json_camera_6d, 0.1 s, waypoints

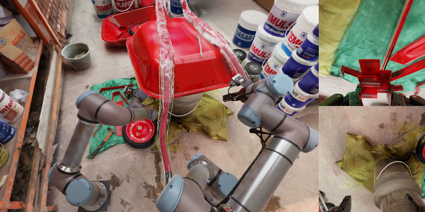R 378 -35 826, -4 10 99, -100 4 -5, 87. L -254 -111 1413, -48 -9 88, -73 60 -34, 44. Camera 1275, 0 -56 -83
{"right": {"position": [0.378, -0.035, 0.826], "rotation": [0.047, 0.994, -0.102, -0.998, 0.042, -0.049], "gripper": 0.087}, "left": {"position": [-0.254, -0.111, 1.413], "rotation": [0.496, 0.796, 0.346, -0.727, 0.599, -0.336], "gripper": 0.044}}

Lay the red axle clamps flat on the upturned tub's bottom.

{"right": {"position": [0.378, -0.035, 0.826], "rotation": [0.047, 0.994, -0.102, -0.998, 0.042, -0.049], "gripper": 0.087}, "left": {"position": [-0.272, -0.143, 1.307], "rotation": [0.465, 0.827, 0.317, -0.826, 0.534, -0.181], "gripper": 0.004}}
